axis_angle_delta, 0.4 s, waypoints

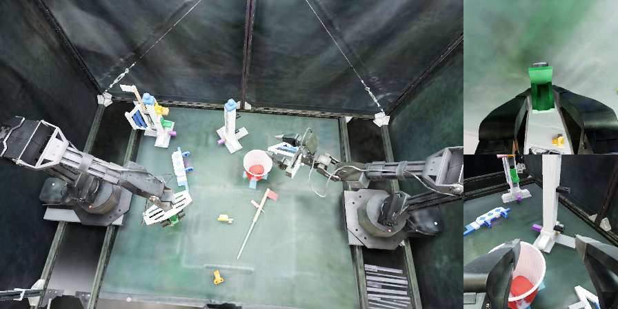R 184 -101 179, 44 87 -21, 89 -45 1, 60. L -69 204 53, -16 -10 -98, 57 -82 -1, 22. Camera -229 14 984, 42 2 -91, 8 -100 1

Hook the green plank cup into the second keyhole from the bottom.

right position: 0.0 0.0 0.0; rotation: -0.49 -0.16 0.86 0.1; gripper: 6.1
left position: 0.4 -1.0 2.5; rotation: -0.96 -0.11 -0.27 1.9; gripper: 0.0
